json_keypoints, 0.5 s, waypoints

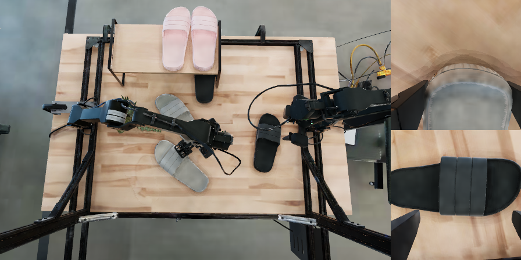R -37 -318 124, -15 33 -93, 95 -21 -23, 80. L -70 11 23, 6 5 -100, -61 79 0, 69. Camera -204 16 978, 18 0 -98, 1 -100 1
{"right": {"points": [-18.5, -358.1, 235.8, -84.2, -307.8, 135.6, 10.6, -329.0, 112.5]}, "left": {"points": [-77.4, 5.5, 142.5, -97.5, 46.8, 23.0, -43.4, -23.9, 22.6]}}

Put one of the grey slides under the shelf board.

{"right": {"points": [-18.6, -357.9, 236.1, -84.4, -307.7, 135.9, 10.4, -328.8, 112.8]}, "left": {"points": [58.9, 119.9, 143.7, 56.2, 146.8, 24.4, 79.9, 105.3, 24.1]}}
